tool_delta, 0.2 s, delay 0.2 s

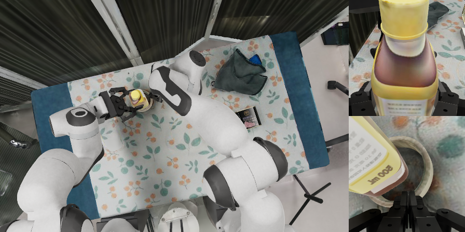R -88 1283 206, -52 82 -25, 6 33 94, 2. L -144 1186 172, 79 50 35, 41 -1 -91, 53. Camera 1321, 0 100 9, 100 0 0

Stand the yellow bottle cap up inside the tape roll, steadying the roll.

R498502504500500500498 L484492513502500501460
